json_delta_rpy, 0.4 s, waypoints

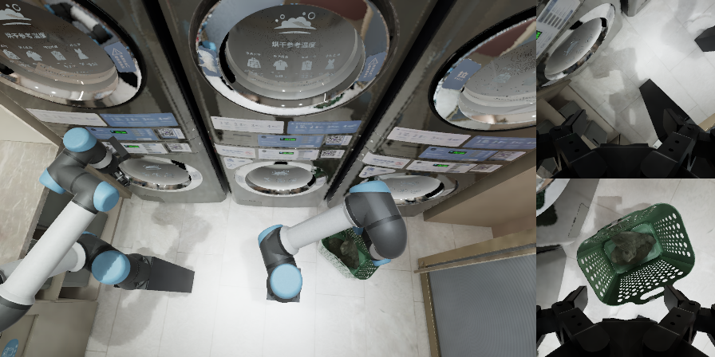R 314 -764 624, 0 0 -100, -92 -40 0, 85. L 328 324 1124, 0 1 -100, -67 -74 -1, 85. Camera -64 -263 2198, 37 3 -93, 8 -100 0

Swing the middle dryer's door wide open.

{"right": {"position": {"x": -75.2, "y": -0.3, "z": -97.7}, "rotation": {"roll": 0.2, "pitch": 0.4, "yaw": -4.7}}, "left": {"position": {"x": -0.1, "y": 0.0, "z": -0.2}}}
